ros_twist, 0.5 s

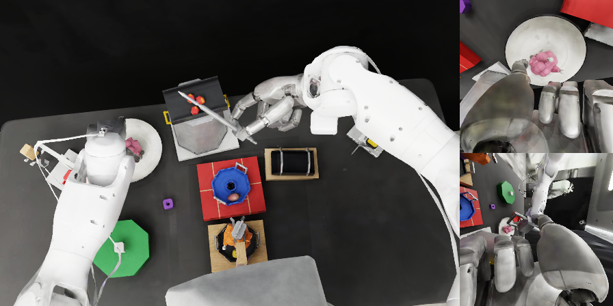R 480 -45 299, -54 76 -37, -66 -11 74, 30, tips -42 -76 198, -40 -115 198, -19 -77 100, 0 -79 94, 19 -84 81. L 582 225 54, -1 1 -100, 94 33 -1, 75, tips -54 58 200, -53 144 200, -17 76 101, 2 78 95, 21 81 85. Camera 181 25 1073, 32 -5 -95, -16 -99 0

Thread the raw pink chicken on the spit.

right_twist: {linear: {x: 0.000, y: 0.000, z: 0.000}, angular: {x: 0.00, y: 0.00, z: 0.00}}
right_gripper: {position: 0.015}
right_thumb: {thumb_x: 0.000, thumb_y: 0.000, thumb_z: 0.000}
right_index: {index_x: 0.000, index_y: 0.000, index_z: 0.000}
right_middle: {middle_x: 0.000, middle_y: 0.000, middle_z: 0.000}
right_ring: {ring_x: 0.000, ring_y: 0.000, ring_z: 0.000}
right_little: {little_x: 0.000, little_y: 0.000, little_z: 0.000}
left_twist: {linear: {x: 0.000, y: 0.001, z: -0.049}, angular: {x: 0.00, y: 0.00, z: 0.00}}
left_gripper: {position: 0.074}
left_thumb: {thumb_x: 0.000, thumb_y: 0.000, thumb_z: 0.000}
left_index: {index_x: 0.000, index_y: 0.000, index_z: 0.000}
left_middle: {middle_x: 0.000, middle_y: 0.000, middle_z: 0.000}
left_ring: {ring_x: 0.000, ring_y: 0.000, ring_z: 0.000}
left_little: {little_x: 0.000, little_y: 0.000, little_z: 0.000}
